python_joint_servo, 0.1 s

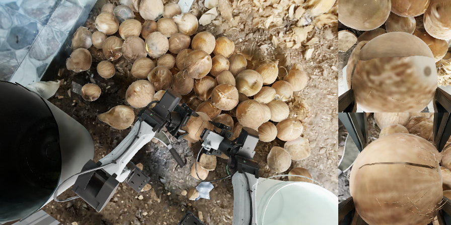R joints 22 104 69 -28 -43 -77, 337 48 247, 6 76 -65, 93 20 31, 84. L joints 3 83 51 -31 38 -98, 323 119 257, 38 -60 -70, 92 15 37, 81. Camera 200 129 1099, 12 10 -99, 63 -78 0
right.servo_j([0.378, 1.814, 1.203, -0.485, -0.758, -1.347])
right.gripper.move(0.084)
left.servo_j([0.044, 1.442, 0.886, -0.545, 0.666, -1.712])
left.gripper.move(0.081)

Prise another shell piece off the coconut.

right.servo_j([0.366, 1.804, 1.217, -0.523, -0.765, -1.371])
right.gripper.move(0.066)
left.servo_j([0.044, 1.443, 0.887, -0.540, 0.666, -1.716])
left.gripper.move(0.040)
